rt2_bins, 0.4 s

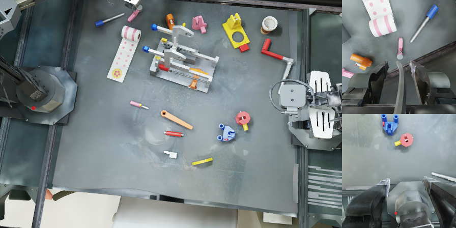R -36 -281 244, -1 25 -97, 100 2 -1, 50. L 310 211 134, 22 -8 -97, 50 87 4, 38. Camera -196 22 919, 19 1 -98, 9 -100 1

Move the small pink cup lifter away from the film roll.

0 128 128 128 128 128 128 38 145 136 99 133 132 126 91
